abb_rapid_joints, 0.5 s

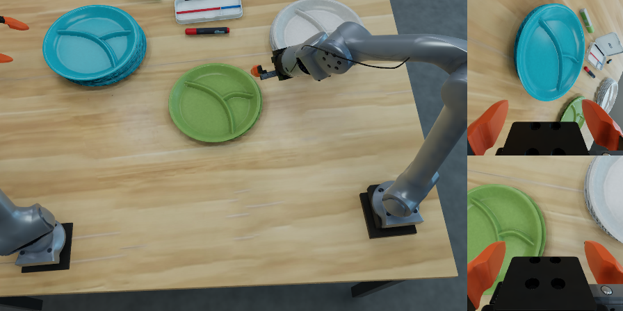R joints 40 97 -57 15 -9 24, 345 -163 151, 53 25 -81, 27 -95 -12, 90. L joints 26 118 -105 71 -40 -7, 445 442 204, 33 -55 -77, 38 -67 64, 90. Camera -260 -26 999, 41 -2 -91, -10 -99 -2
T_ROB_R: MoveAbsJ [40.4,96.7,-56.6,15.1,-8.8,23.9], vmax, fine, tool0;
T_ROB_R: g_MoveTo 89.7;
T_ROB_L: MoveAbsJ [25.7,118.1,-104.9,70.9,-39.7,-6.8], vmax, fine, tool0;
T_ROB_L: g_MoveTo 89.6;

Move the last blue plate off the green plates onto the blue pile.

Stop;
